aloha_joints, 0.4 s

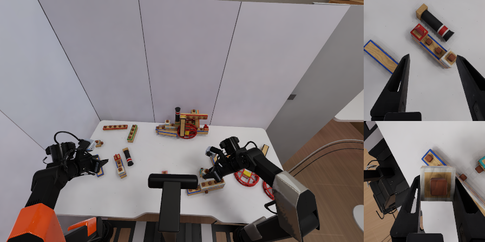R joints 25 86 -72 52 34 -21, 199 -136 159, 3 63 -78, 79 -49 -37, 31. L joints 20 67 -57 37 -26 27, 243 338 185, 69 -20 -70, -27 -96 0, 52. Camera -100 -13 808, 70 -1 -72, 3 -100 4
[0.355, 1.162, -0.991, 0.654, -0.449, 0.463, 0.54, 0.434, 1.508, -1.250, 0.905, 0.585, -0.368, 0.32]

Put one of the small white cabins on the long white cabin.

[0.355, 1.162, -0.991, 0.654, -0.449, 0.463, 0.56, 0.449, 1.563, -1.276, 0.962, 0.551, -0.694, 0.00]
